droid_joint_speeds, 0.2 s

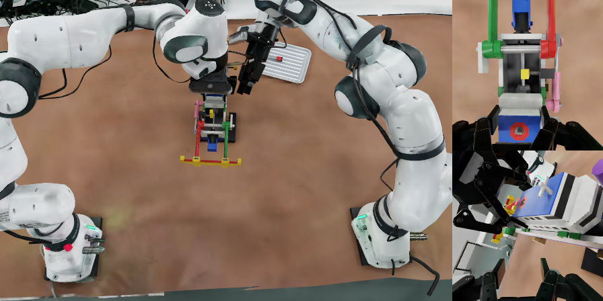R joints 40 42 -18 -76 57 68 -76, 398 -71 268, -82 38 -43, 55 30 -78, 56. L joints 3 33 -68 -99 28 108 114, 371 27 274, -7 -1 -100, 8 100 -1, 61. Camera -271 20 1221, 43 -2 -90, -4 -100 0

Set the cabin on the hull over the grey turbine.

[0.00, 0.00, 0.00, 0.00, 0.00, 0.00, 0.00, 0.35, -0.04, 0.00, 0.03, 0.02, 0.01, -0.03, -0.01, 0.75]
